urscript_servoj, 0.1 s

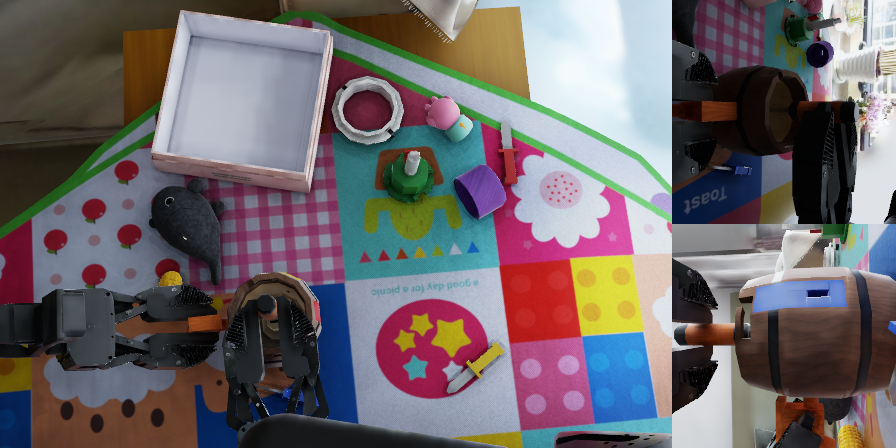R joints -17 -12 97 -88 169 15 93, 284 75 158, 100 2 -1, -2 100 0, 20. L joints -2 57 -36 -90 22 -18 -55, 287 152 67, 1 -88 -47, -100 -2 0, 16. Camera 144 16 1115, 23 -2 -97, -9 -100 0
servoj([-0.3010, -0.2114, 1.6862, -1.5396, 2.9570, 0.2663, 1.6244]) # right
rq_move(194) # right
servoj([-0.0320, 0.9894, -0.6338, -1.5646, 0.3835, -0.3174, -0.9618]) # left
rq_move(205) # left

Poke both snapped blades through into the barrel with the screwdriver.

servoj([-0.2938, -0.2016, 1.6871, -1.4974, 2.9597, 0.2969, 1.6225]) # right
rq_move(255) # right
rq_move(255) # left
